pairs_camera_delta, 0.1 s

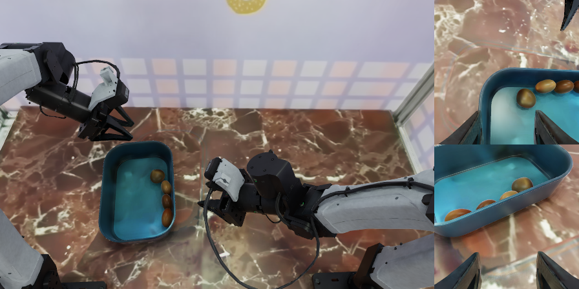R -21 110 668, -82 3 57, 34 -78 53, 46. L -198 -35 672, 73 38 57, 12 74 -66, 41. Camera 697, 3 -55 -84

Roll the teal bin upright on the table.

R: position x=+0 y=-2 z=-2 rotation rx=+0.4 ry=-0.5 rz=+0.0 grip=+1 | L: position x=-1 y=+0 z=+1 rotation rx=+0.4 ry=-0.5 rz=+0.3 grip=+1
